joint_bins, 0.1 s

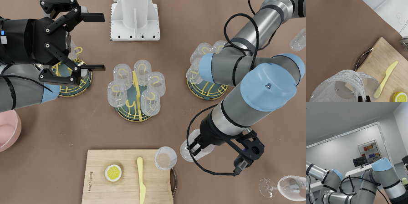R joints 61 -36 63 36 128 69, 594 -65 539, 1 100 0, 94 -1 -33, 87. L joints -57 -145 -67 -106 -128 -91, 733 149 244, 15 -20 -97, 58 -78 25, 7. Camera 834 -16 815, -40 9 -91, 7 100 7

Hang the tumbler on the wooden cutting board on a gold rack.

128 128 128 128 128 128 254 128 129 128 113 128 134 0
